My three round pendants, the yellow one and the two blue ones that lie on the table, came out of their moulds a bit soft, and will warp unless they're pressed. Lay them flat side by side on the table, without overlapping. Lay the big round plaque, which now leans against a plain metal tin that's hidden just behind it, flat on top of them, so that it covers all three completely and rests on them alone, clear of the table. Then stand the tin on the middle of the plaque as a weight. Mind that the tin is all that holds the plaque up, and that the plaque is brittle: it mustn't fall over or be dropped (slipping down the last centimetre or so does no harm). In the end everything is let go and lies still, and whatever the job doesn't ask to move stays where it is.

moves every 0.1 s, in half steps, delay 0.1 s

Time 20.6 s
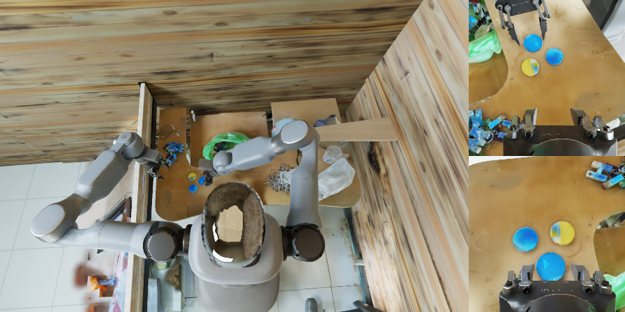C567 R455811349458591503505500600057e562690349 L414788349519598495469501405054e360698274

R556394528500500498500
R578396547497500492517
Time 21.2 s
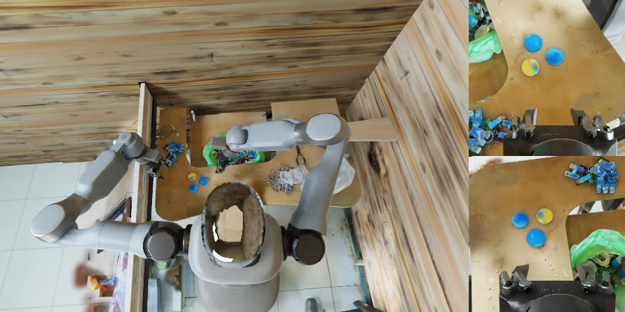C567 R477787360466594496502505600074e575665340 L414788349519598495469501405054e360698274

R610442582495498478500
R610446582496500480500e486444469
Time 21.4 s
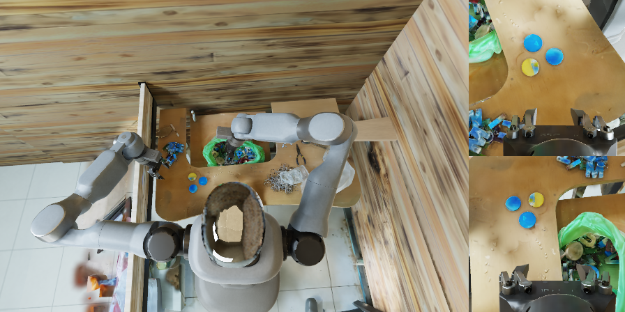C567 R491780368476597492500508600074e574656335 L414788349519598495469501405054e360698274

R611448586496500482500e479452476
R613454586496498482500
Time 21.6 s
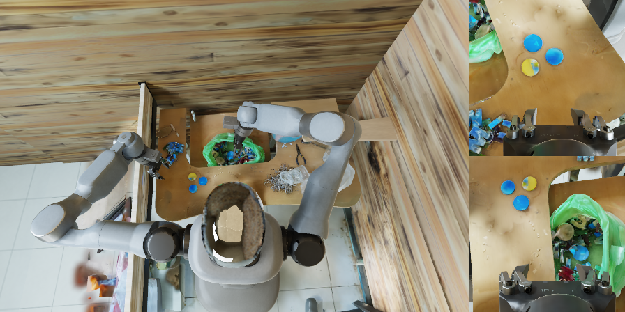C567 R502775376482598489500511599074e572652333 L414788349519598495469501405054e360698274

R611460590498498482500
R609466590498500484500
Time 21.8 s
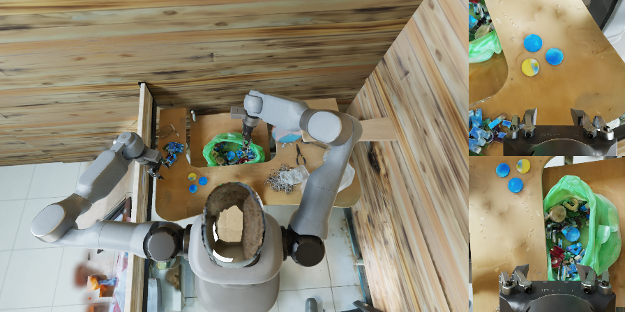C567 R514771384489599487499513599074e571650332 L414788349519598495469501405054e360698274

R609472590496500486500
R613480592496500486500
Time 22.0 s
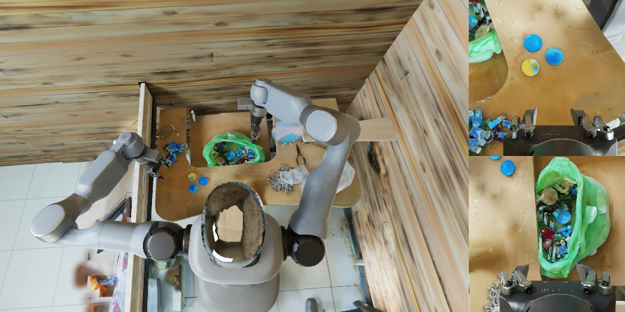C567 R525768392494599485499515599074e569651333 L414788349519598495469501405054e360698274

R611484592496500486500e502550532
R612486594498500486500e500562536
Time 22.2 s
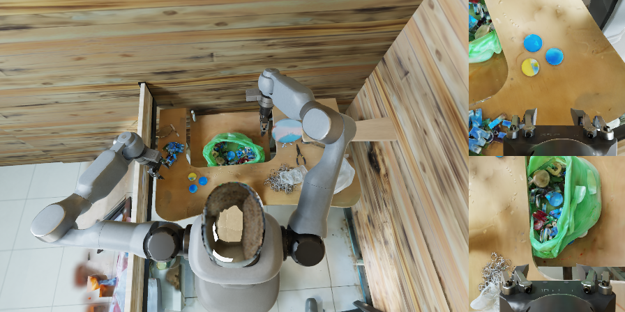C567 R537766400501599483499517599074e569656336 L414788349519598495469501405054e360698274

R608486594499500490500
R611500576499500490500
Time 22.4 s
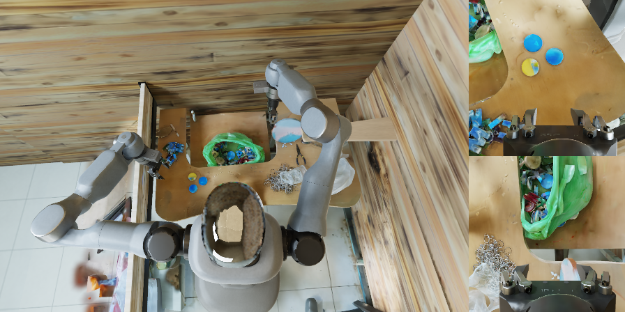C567 R548765409504598482499518598074e568662340 L414788349519598495469501405054e360698274

R613516557499500490500
R588526528499500492500
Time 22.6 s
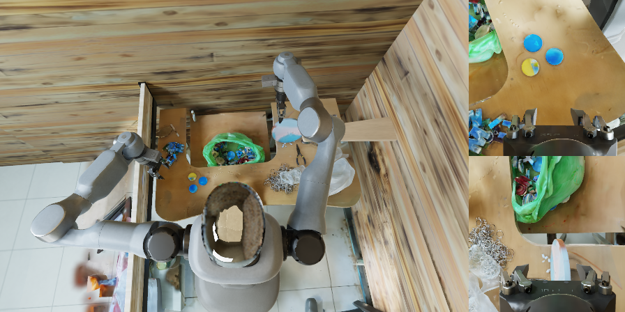C567 R559766415508598481498519598074e568668343 L414788349519598495469501405054e360698274

R562526513499502494500
R529514503
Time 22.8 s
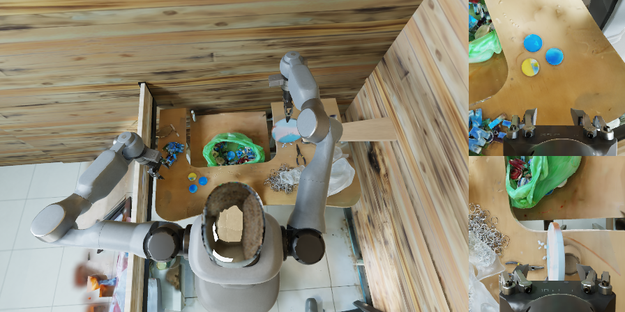C567 R565769416510598481499519598074e568672344 L414788349519598495469501405054e360698274

R512506501
hold
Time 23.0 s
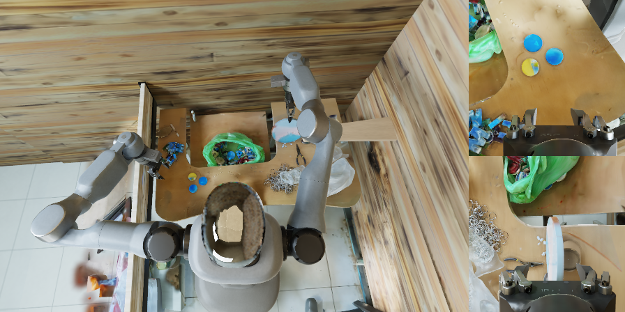C567 R566770416510598480500520598074e568673344 L414788349519598495469501405054e360698274

hold
hold
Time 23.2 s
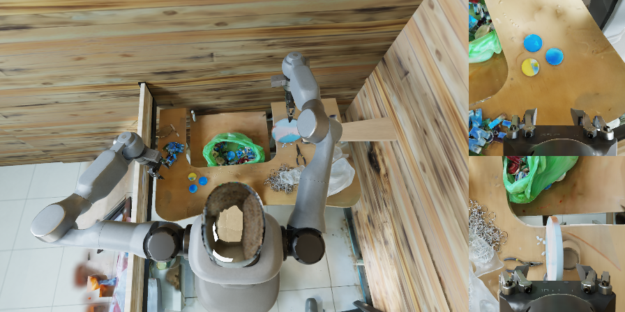C567 R566769416510598481500519598074e568673344 L414788349519598495469501405054e360698274

hold
R504520496
R505538491
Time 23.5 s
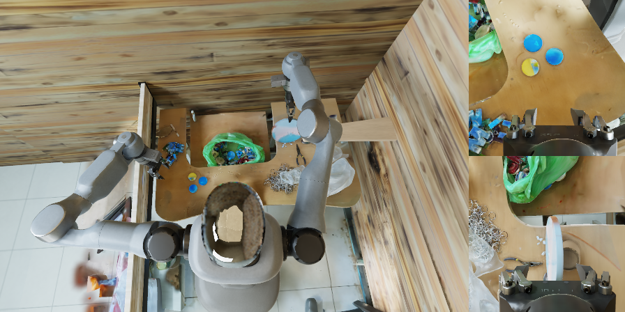C567 R566770417510598481500519598074e569673344 L414788349519598495469501405054e360698274

R506552485
R506554483496502500500
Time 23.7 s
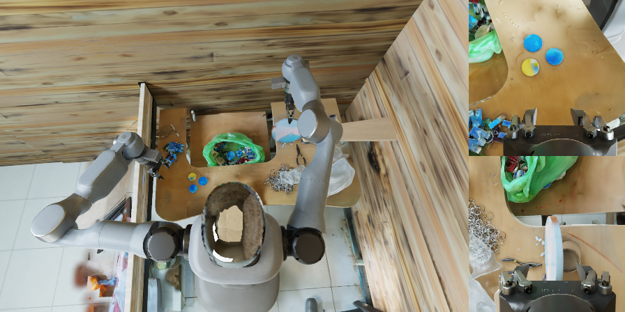C567 R567775415510598481500519598074e569674344 L414788349519598495469501405054e360698274

R506544483
R505536487
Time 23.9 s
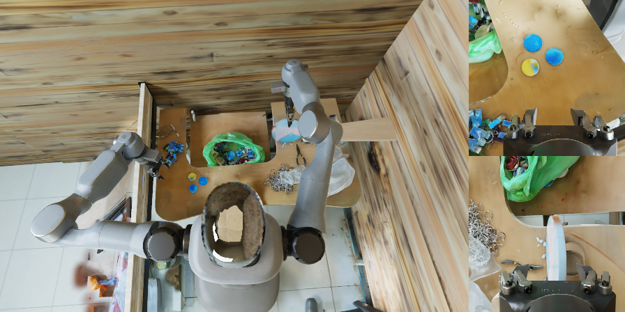C567 R567780414510597479500521598074e570676345 L414788349519598495469501405054e360698274

R503518494500500500460
R500508496500500500460
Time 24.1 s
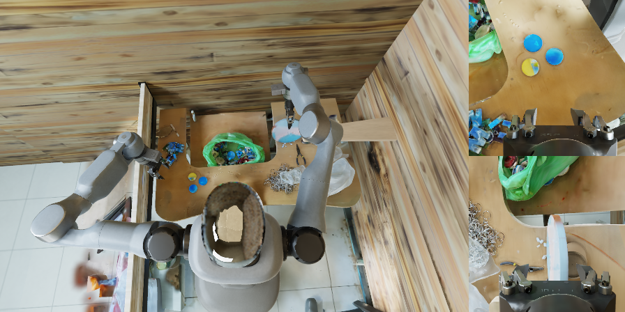C567 R568782413510597479500521598064e571676345 L414788349519598495469501405054e360698274

R500502498500500500460
R502500498500500500460
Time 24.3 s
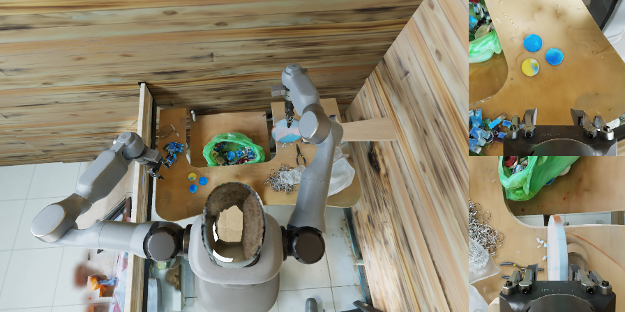C567 R567783413510597479500521598033e571676345 L414788349519598495469501405054e360698274

R502500500500500500467
R502500500500500500481
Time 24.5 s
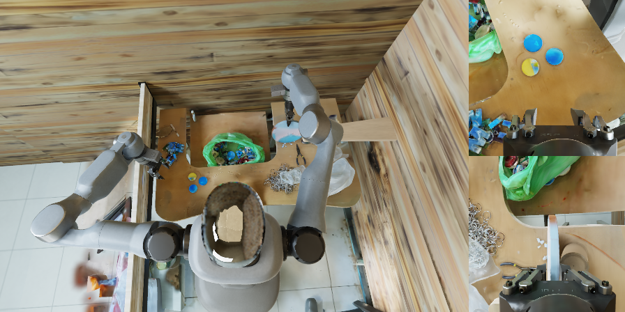C567 R567783413510597479500521598016e571676345 L414788349519598495469501405054e360698274

R500500500500500500488
R500500500500500500488
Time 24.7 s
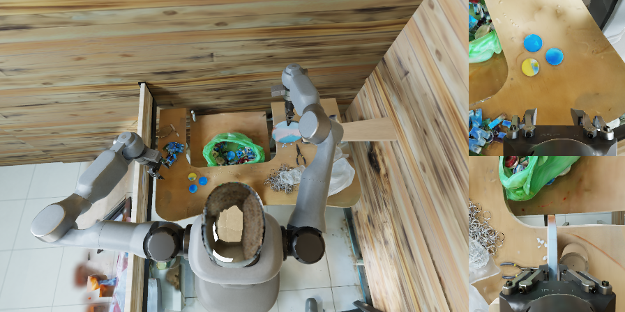C567 R567783413510597479500521598013e571676345 L414788349519598495469501405054e360698274

R500500500500500500488
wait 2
R500486500
R500472498
R500464498
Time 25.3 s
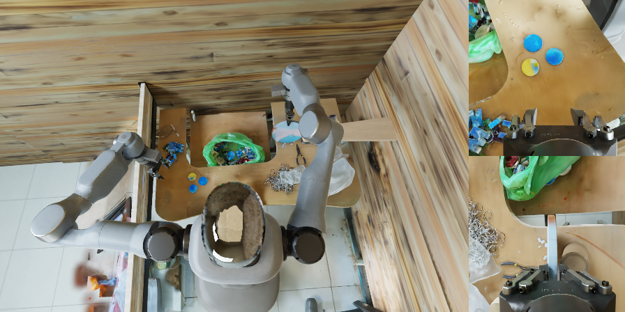C567 R568781412510597479500521598013e571675344 L414788349519598495469501405054e360698274

R500466500
R500482498
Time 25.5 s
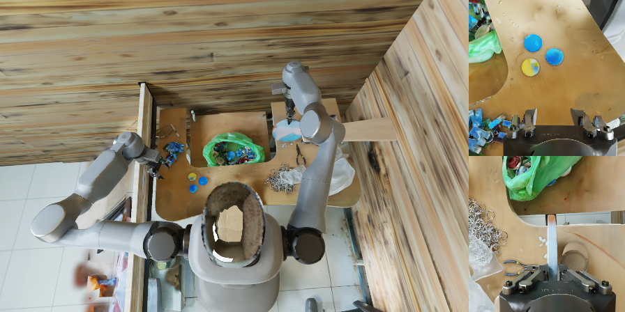C567 R568777412510597479500521598013e571673344 L414788349519598495469501405054e360698274

R500494500
hold
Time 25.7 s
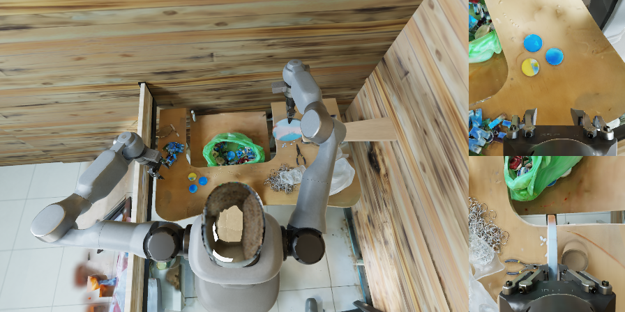C567 R568776412510597479500521598013e571673343 L414788349519598495469501405054e360698274

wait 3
R480484500
R462470500
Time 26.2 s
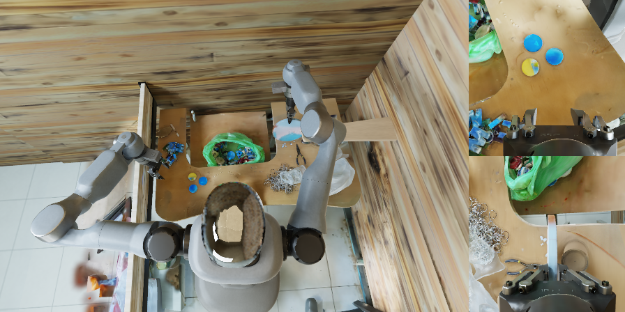C567 R567776412510597479501521598013e571672343 L414788349519598495469501405054e360698274

R426446503500502502490
R401430499
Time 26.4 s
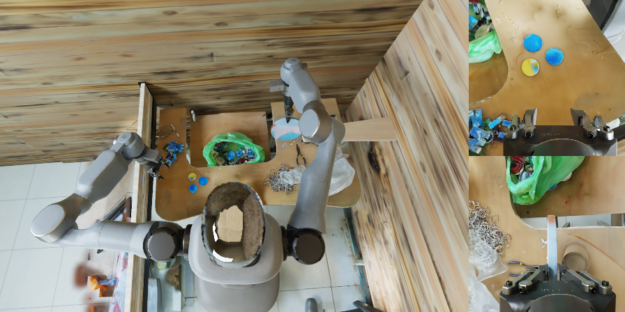C567 R561771412510597478502522598013e568670343 L414788349519598495469501405054e360698274

R393432480499516508490
R396440458495532513490
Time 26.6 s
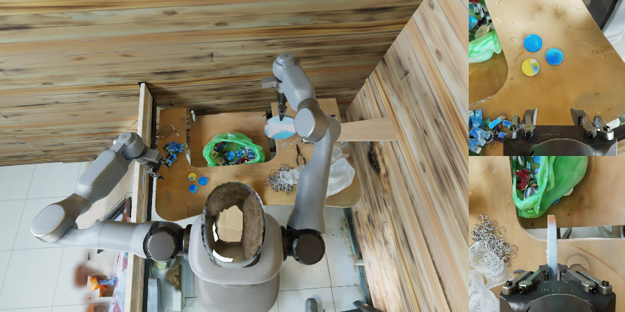C567 R553766411508597478504522598013e565667343 L414788349519598495469501405054e360698274

R418462435490540515490
R433478427490542517490
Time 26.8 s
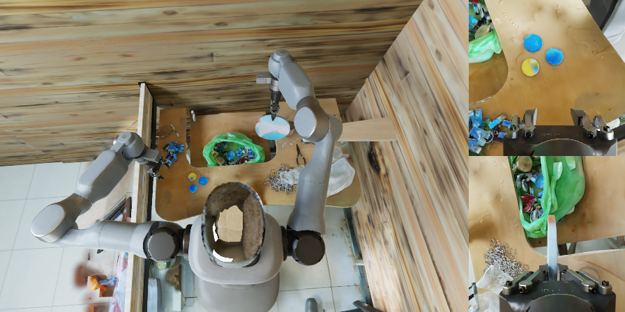C567 R543760406500597475516524596013e565662340 L414788349519598495469501405054e360698274

R441486422490544517490
R438484419488544518490
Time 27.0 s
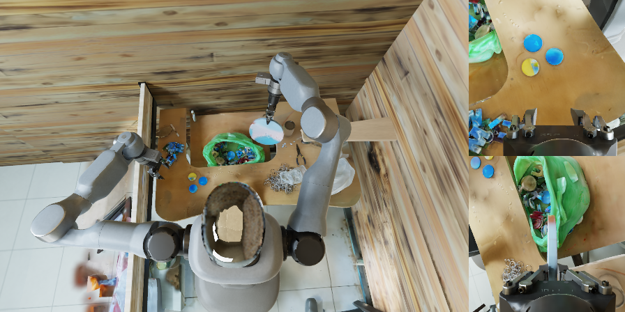C567 R537759400489596473530529591013e570658337 L414788349519598495469501405054e360698274

R432486419488542518490e501432456
R434490419488542518490e462414450
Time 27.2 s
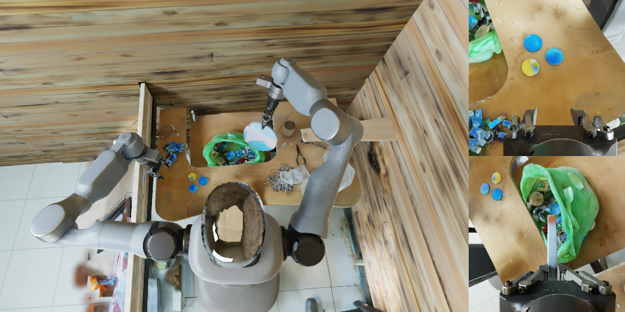C567 R527756390474592472545537581013e573651332 L414788349519598495469501405054e360698274

R438498421489544513490
R436506421487544514490
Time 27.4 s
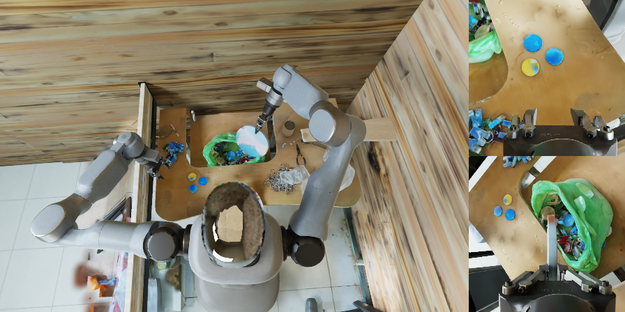C567 R520755384463590475556542571013e570643327 L414788349519598495469501405054e360698274

R426518418485542514490e481456462
R417526423488542516490
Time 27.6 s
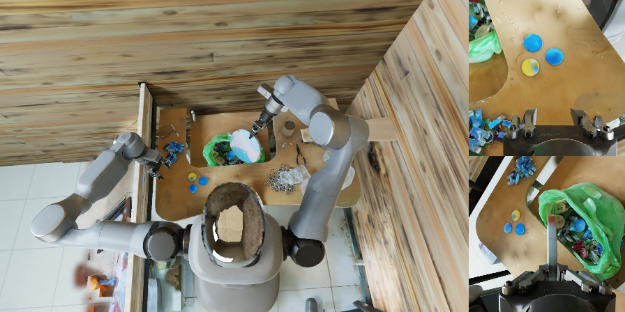C567 R512756377454586478564549559013e568639323 L414788349519598495469501405054e360698274

R406536422488544516490
R398544423486544516490
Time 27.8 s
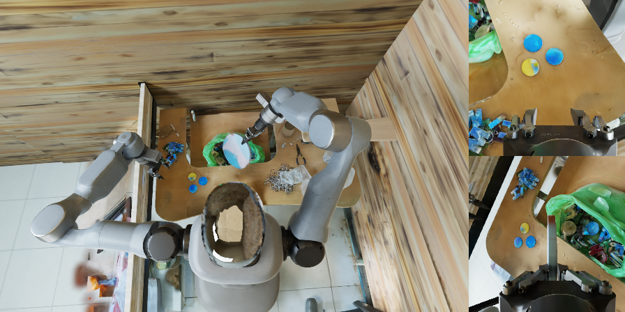C567 R502759372445582484570555546013e566636321 L414788349519598495469501405054e360698274

R394550422486542516490e513510507
R394552422488542516490e784724539
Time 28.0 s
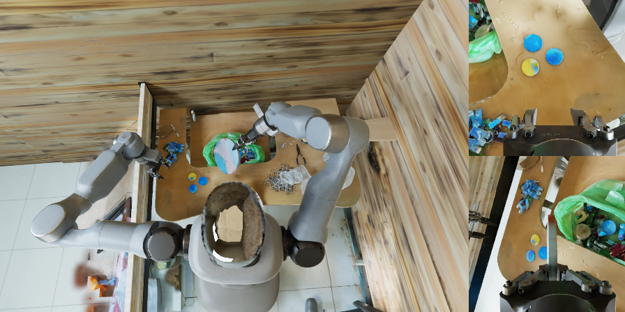C567 R492765366439579491573560532013e571639322 L414788349519598495469501405054e360698274

R388548420486542520490
R376536436487558526490e773934531
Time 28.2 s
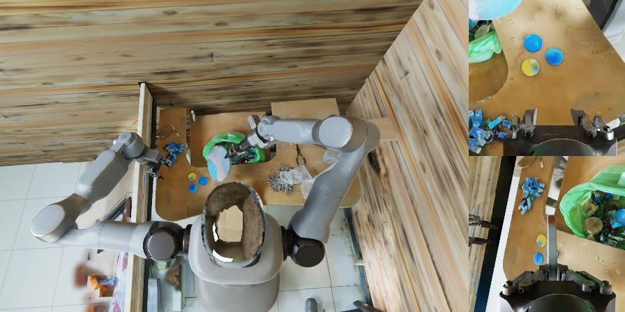C567 R485770359438578490573562528013e581649325 L414788349519598495469501405054e360698274

R378534452487570526490e659878514
R388546455483576524490e558802511
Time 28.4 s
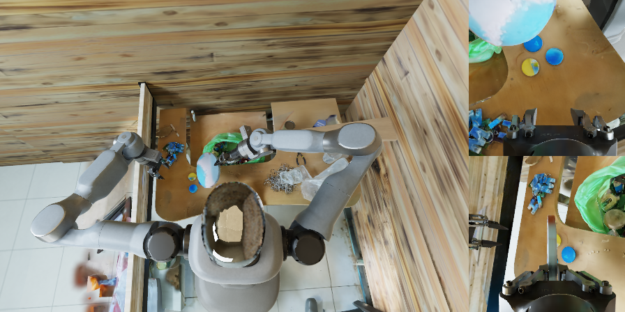C567 R470775354430571501571569515013e601684331 L414788349519598495469501405054e360698274

R395562448482558520490e478710521
R394570438486532516490e429638532
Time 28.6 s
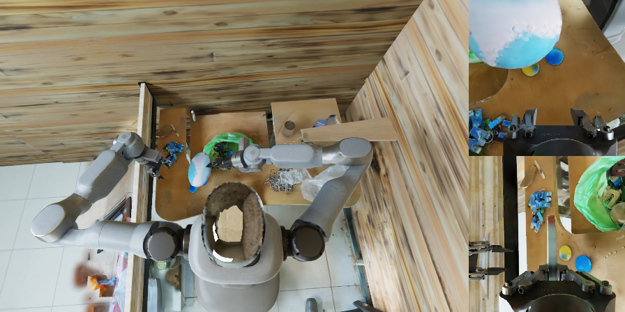C567 R463780352428568513568573497013e603702333 L414788349519598495469501405054e360698274

R433560461493514509490
R472550487496508504490
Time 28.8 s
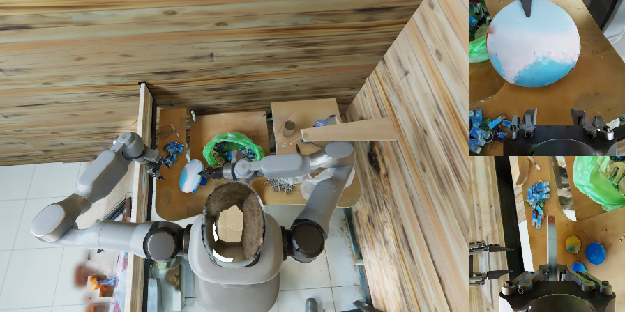C567 R452788345425564516563576488013e596716336 L414788349519598495469501405054e360698274

R494532503
R496514498
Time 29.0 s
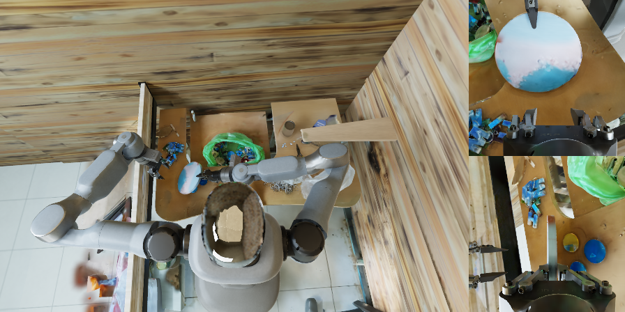C567 R452793346426565518563576485013e595719336 L414788349519598495469501405054e360698274

R498504498500498502514
R502504498500498500510
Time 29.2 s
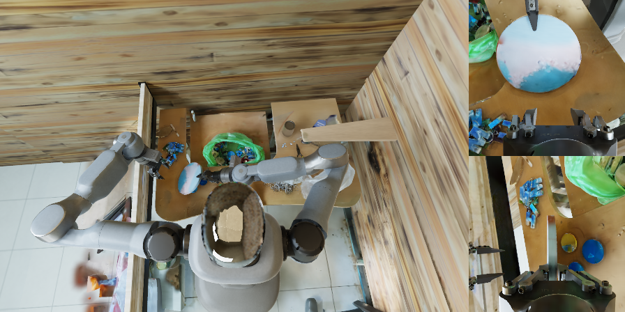C567 R452793346425564518563577486014e595719336 L414788349519598495469501405054e360698274

R511512495500500500517
R517520494500500500510
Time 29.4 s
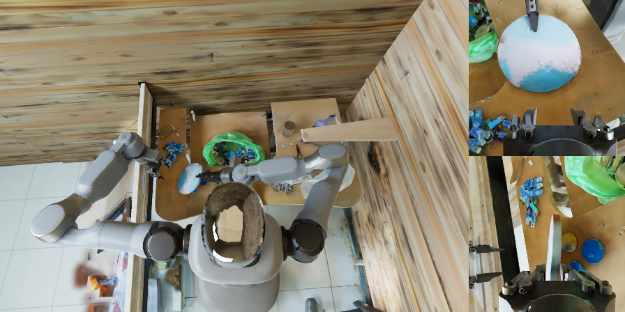C567 R453794346425564518563577487025e595720335 L414788349519598495469501405054e360698274

R521530491498500500515e509494495
R521534491498500500511e508492497
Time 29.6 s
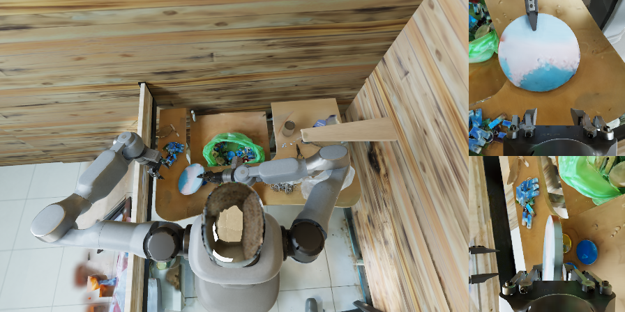C567 R455797345425564518562577486033e596720335 L414788349519598495469501405054e360698274

R524542495500500500512
R522544495500500500507
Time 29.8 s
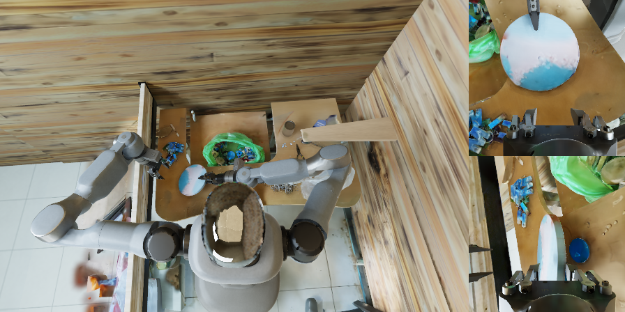C567 R457800345425564518562577486041e597720334 L414788349519598495469501405054e360698274

R519546494
R514542496e493498505
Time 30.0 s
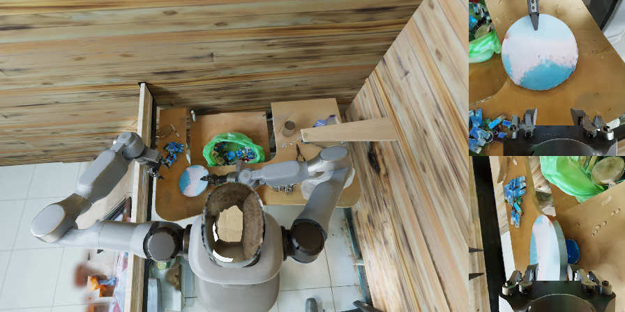C567 R458804344425564518562577486045e598721334 L414788349519598495469501405054e360698274

R510536497e489490509
R506528499
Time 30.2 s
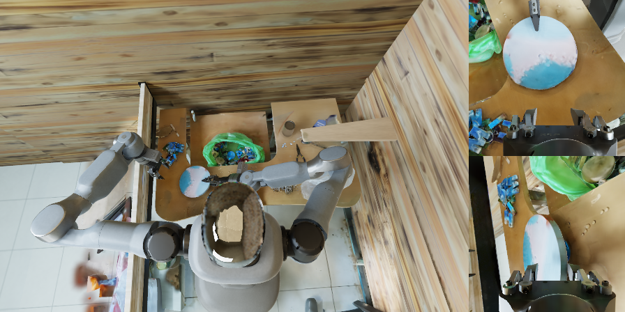C567 R460808344425564517562577486045e598721334 L414788349519598495469501405054e360698274

R508516499
R510508497
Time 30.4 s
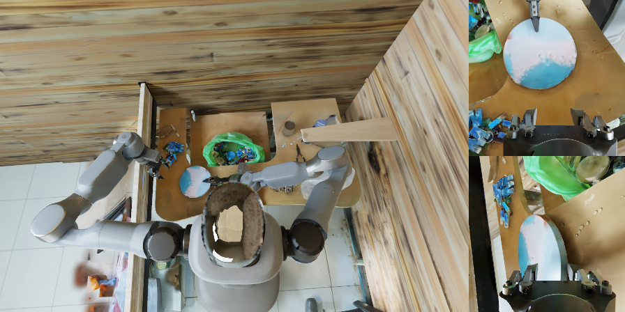C567 R461811344425564518563577486045e597720334 L414788349519598495469501405054e360698274

R512502497e502484504
R511500493e500482504
